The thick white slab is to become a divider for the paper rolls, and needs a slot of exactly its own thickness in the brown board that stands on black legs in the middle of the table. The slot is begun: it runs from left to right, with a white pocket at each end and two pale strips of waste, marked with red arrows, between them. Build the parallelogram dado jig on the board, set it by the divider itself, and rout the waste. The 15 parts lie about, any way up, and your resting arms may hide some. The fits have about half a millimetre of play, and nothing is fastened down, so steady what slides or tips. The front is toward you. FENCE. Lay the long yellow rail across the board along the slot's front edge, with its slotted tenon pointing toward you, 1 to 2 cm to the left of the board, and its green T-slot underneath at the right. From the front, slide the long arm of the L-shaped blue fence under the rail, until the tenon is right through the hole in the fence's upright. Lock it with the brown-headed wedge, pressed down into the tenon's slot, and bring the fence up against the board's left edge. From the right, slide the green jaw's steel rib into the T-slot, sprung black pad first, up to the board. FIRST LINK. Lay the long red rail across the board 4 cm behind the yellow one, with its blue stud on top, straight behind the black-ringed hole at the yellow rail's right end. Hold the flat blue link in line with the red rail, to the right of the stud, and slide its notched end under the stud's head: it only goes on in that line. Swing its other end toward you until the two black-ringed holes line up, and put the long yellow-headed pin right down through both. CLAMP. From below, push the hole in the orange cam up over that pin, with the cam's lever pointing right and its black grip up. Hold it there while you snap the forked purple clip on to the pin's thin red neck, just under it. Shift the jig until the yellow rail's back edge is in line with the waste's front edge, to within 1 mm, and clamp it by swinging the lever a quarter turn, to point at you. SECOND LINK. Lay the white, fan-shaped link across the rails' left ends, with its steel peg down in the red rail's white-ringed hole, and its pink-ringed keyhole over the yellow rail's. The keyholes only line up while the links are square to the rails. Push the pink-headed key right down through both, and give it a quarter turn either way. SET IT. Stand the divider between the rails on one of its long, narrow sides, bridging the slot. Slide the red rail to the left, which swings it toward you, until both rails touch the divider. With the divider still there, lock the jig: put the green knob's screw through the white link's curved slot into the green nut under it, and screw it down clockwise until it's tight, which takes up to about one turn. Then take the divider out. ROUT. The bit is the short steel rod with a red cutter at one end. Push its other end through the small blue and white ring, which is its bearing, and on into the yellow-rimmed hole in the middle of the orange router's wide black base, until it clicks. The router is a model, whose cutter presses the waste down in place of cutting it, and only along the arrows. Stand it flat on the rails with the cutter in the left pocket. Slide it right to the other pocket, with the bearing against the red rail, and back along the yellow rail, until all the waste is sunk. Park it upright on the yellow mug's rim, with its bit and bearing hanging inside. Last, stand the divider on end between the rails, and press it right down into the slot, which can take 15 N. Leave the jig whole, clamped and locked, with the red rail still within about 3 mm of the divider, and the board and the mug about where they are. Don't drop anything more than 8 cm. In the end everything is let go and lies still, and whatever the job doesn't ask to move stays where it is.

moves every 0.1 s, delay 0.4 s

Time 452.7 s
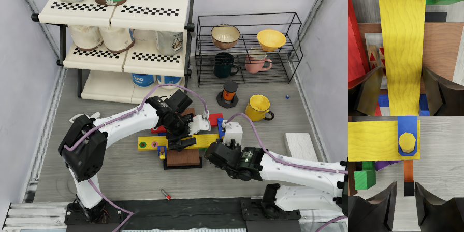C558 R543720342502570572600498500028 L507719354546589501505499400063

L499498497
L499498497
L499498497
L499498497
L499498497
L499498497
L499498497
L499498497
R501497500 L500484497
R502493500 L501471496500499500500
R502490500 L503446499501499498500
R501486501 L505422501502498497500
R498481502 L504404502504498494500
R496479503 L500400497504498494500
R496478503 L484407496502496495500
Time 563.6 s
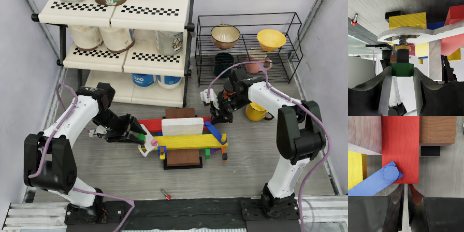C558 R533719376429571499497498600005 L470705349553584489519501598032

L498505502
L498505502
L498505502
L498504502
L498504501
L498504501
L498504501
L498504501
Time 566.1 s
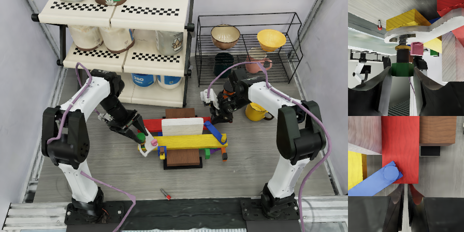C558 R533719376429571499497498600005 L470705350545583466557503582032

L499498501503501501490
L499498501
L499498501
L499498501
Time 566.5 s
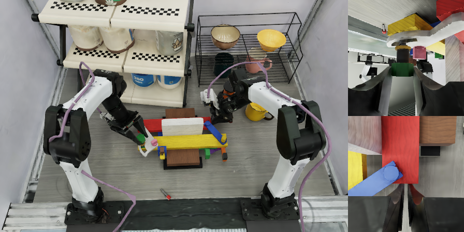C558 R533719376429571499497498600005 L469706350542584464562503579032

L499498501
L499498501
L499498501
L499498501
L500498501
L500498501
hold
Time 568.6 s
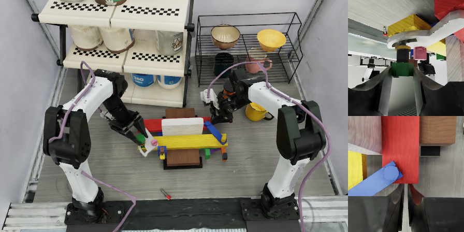C558 R533719376429571499497498600005 L469706349540585466563502577032

hold
L500500500499500500515
L500499500500500500515
L500499500500500500514
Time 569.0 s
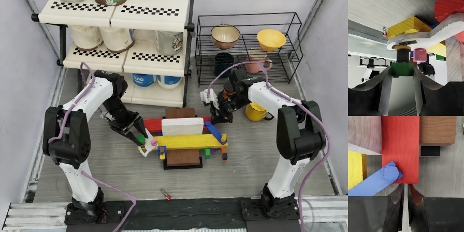C558 R533719376429571499497498600005 L469707349540585466563502578032

L502498497
L504497495
L504497495
L504496495
L504496495
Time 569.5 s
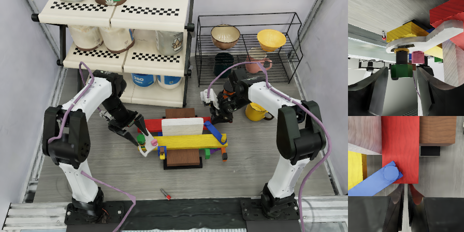C558 R533719376429571499497498600005 L468708351539586468562500578045

L503497495
L503497496
L503497496
L502497497
L502498498
hold
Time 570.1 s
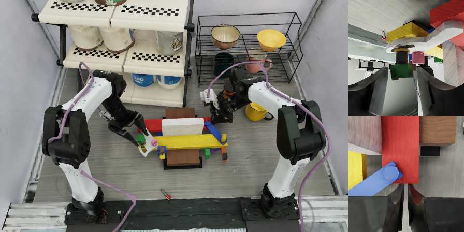C558 R533719376429571499497498600005 L468708351539586468562501578045

hold
hold
hold
hold
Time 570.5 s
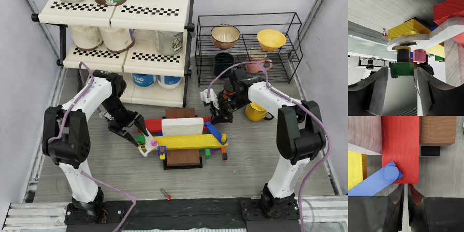C558 R533719376429571499497498600005 L468707350540585467562501578045

L501494500506495504500
L502488499511491507500
L501490500513487512500
L499495502514484515500
L496505507511481517500
L494513510509479519500
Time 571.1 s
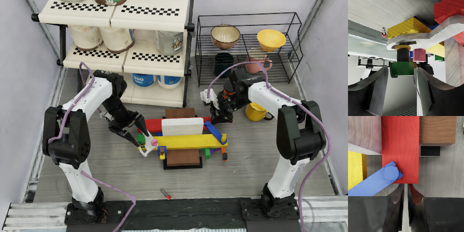C558 R533719376429571499497498600005 L469707350540586467561502579045

L494514512509479519500
L494512513511479519500
L494510513512479519500
L493509513512478520500
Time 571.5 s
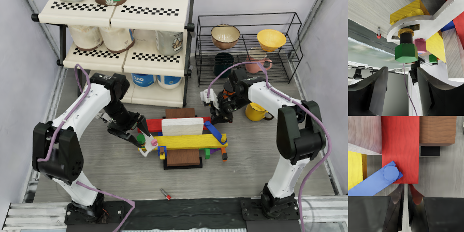C558 R533719376429571499497498600005 L471703347533592480551501586045

L492509514512478520500
L491509514512478520500
L490508514510483515500
L489507513508487511500
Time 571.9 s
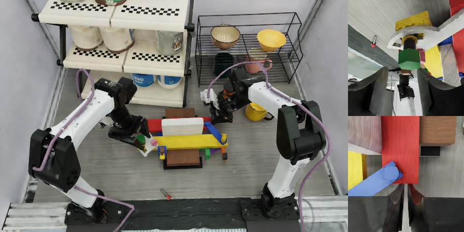C558 R533719376429571499497498600005 L471705346520597488536504593045

L488506512506492508500
L489505510506495507500
L488505510506496507500
L488505511506497506500
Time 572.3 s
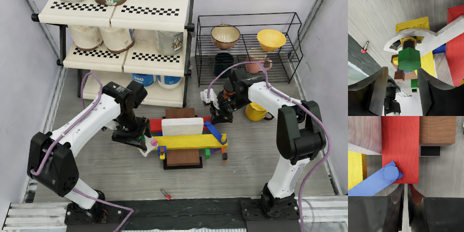C558 R533719376429571499497498600005 L472706347508600496522503598045

L491504509505498505500
L496501507504499502500
L499499505
L501498502
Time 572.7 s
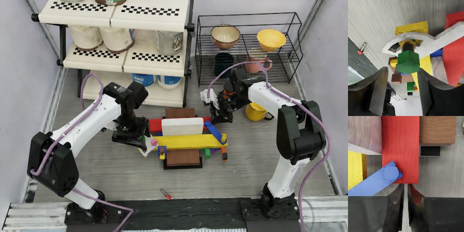C558 R533719376429571499497498600005 L471707348504600497517502598045

hold
hold
hold
hold
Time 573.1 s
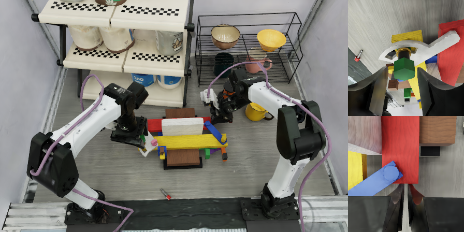C558 R533719376429571499497498600005 L469708350500600501516499599045

L500501499
L499501499
L499501499
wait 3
L500500499500501499460
L500500499500501499460
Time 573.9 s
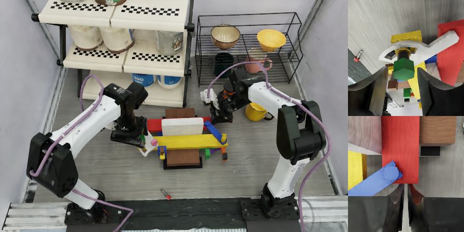C558 R533719376429571499497498600005 L469708350500600501516499599045

L500500500500501499467
L500500499499501500473
L500500500499501500473
L501500500500501500473
L500500500
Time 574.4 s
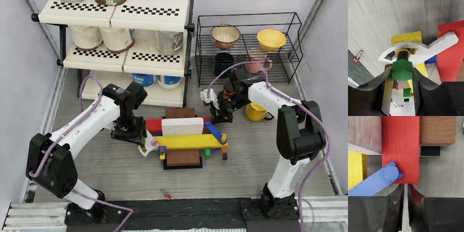C558 R533719376429571499497498600005 L469708350500600502516498599027

hold
hold
hold
L500501500500515501490
